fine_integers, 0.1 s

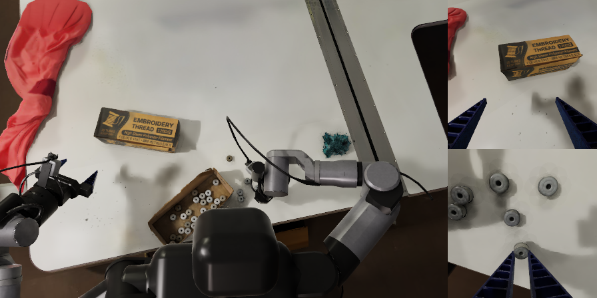R 258 -182 31, -1 -1 -100, 63 -77 0, 20. L 339 417 222, 74 -31 -60, -39 -92 -1, 103. Camera 71 -1 1221, 29 -2 -96, -5 -100 1
25828,-18193,3116,29519,10530,-234,2034,33902,41717,22204,26079,-5344,13114,10340

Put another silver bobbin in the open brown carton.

25991,-18103,3696,29474,10629,-110,812,33902,41717,22204,26079,-5345,13114,10340
